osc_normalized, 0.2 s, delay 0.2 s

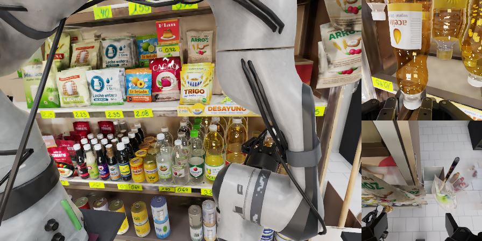R 349 -370 615, 47 -1 -88, -3 -100 -1, 88. L 385 -165 260, 89 -37 26, 38 93 2, 29. Camera -206 -14 556, 91 20 -37, 18 -98 -8

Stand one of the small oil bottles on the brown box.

[0.000, 0.000, 0.000, 0.000, 0.000, 0.000, -1.00, -0.010, 0.026, 0.287, 0.003, 0.006, -0.021, 0.99]
